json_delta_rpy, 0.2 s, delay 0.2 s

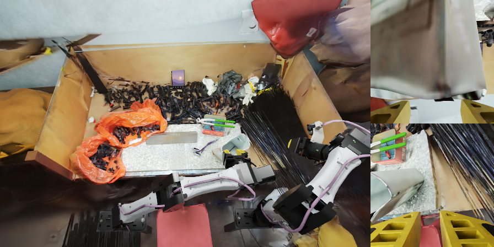R 239 -406 239, 56 34 -75, -9 -88 -47, 15. L 242 -180 171, 86 4 -51, -3 100 3, 40. Camera -88 29 972, 51 -1 -86, -2 -100 0

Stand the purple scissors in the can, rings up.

{"right": {"position": {"x": 1.6, "y": 12.2, "z": 0.3}, "rotation": {"roll": -2.3, "pitch": -0.2, "yaw": 4.3}, "grip": 0.17}, "left": {"position": {"x": -5.5, "y": 6.6, "z": 5.2}, "rotation": {"roll": -4.3, "pitch": 1.3, "yaw": -1.2}}}
